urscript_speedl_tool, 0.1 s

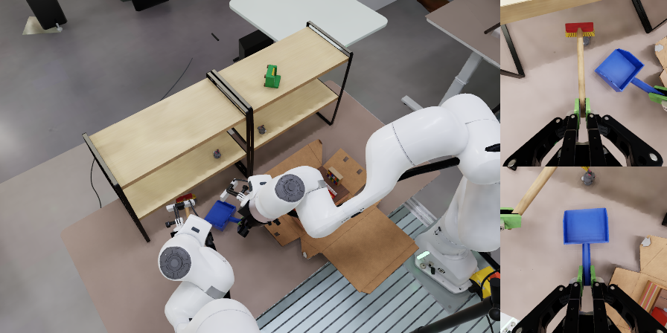R -22 1073 484, -36 91 19, 49 1 87, 15. L -172 1065 425, -4 86 51, 95 -12 29, 12. Camera 1150, 0 84 54, 100 0 0

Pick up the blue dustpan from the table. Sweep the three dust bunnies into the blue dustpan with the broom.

speedl(in_tool([0.001, 0.002, -0.008, 0.00, 0.00, 0.00]), a=5) # right
rq_move(255) # right
speedl(in_tool([0.000, 0.000, 0.000, 0.00, 0.00, 0.00]), a=5) # left
rq_move(254) # left
